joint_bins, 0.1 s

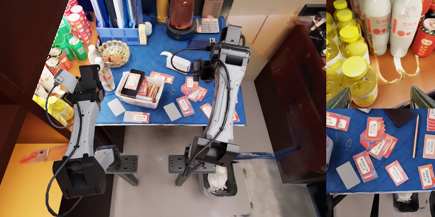R joints -13 76 97 -85 -6 -11, 268 -221 298, 45 0 -89, -2 -100 -1, 98. L joints 8 59 49 -36 -53 -39, 237 341 233, 32 84 -44, 94 -35 0, 60. Camera -174 -39 869, 47 -1 -88, 0 -100 1

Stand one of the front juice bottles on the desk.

128 128 128 128 128 128 255 130 131 130 126 128 124 157
